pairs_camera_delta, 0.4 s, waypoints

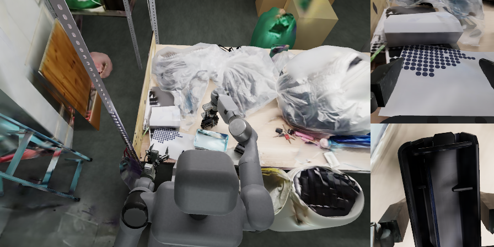R 172 2 1478, -9 56 83, -46 -76 46, 69. L -152 136 1278, 20 -65 73, 98 20 -9, 88. Camera 1282, 2 -52 -85

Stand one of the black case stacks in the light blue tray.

R: position x=+0 y=+5 z=+9 rotation rx=+0.0 ry=-0.1 rz=+0.2 grip=-40
